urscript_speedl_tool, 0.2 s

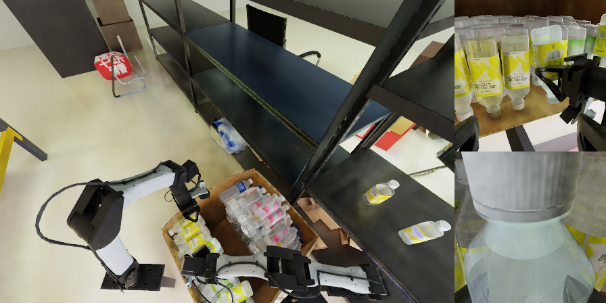R -115 926 137, -26 89 37, -54 -46 71, 54. L -152 742 264, 22 93 -31, 55 -38 -74, 72. Camera 791, 0 78 62, 100 1 0

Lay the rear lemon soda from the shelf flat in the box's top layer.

speedl(in_tool([-0.002, 0.000, 0.005, 0.01, -0.01, 0.02]), a=5) # right
rq_move(81) # right
speedl(in_tool([0.000, 0.000, 0.000, 0.00, 0.00, 0.00]), a=5) # left
rq_move(66) # left
